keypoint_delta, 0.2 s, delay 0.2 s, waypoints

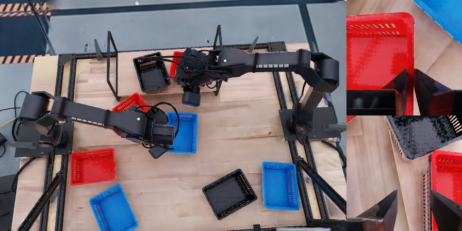R 33 823 439, -46 85 26, 16 -21 97, 30. L -96 873 268, 6 95 32, 61 21 -76, 5. Camera 966, -1 94 35, 100 1 0

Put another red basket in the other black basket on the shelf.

R509508446484492491483491501 L490452503498498503504501495
